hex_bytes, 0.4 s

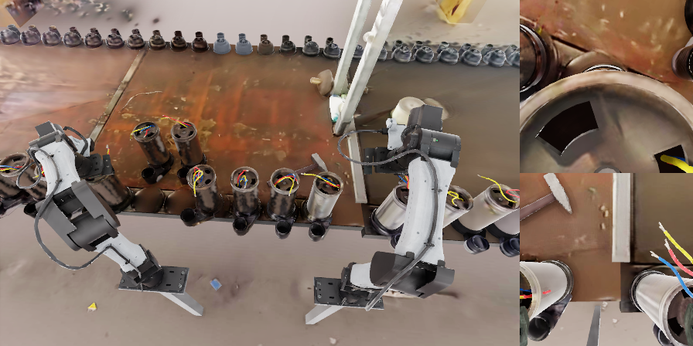R 345 599 437, 4 88 47, 100 -1 -6, 98. L -537 731 493, -9 94 32, 95 -2 32, 93. Camera 903, 0 82 57, 100 0 0

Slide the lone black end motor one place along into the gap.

8008008008008008000008309326907AB8997CB7A0
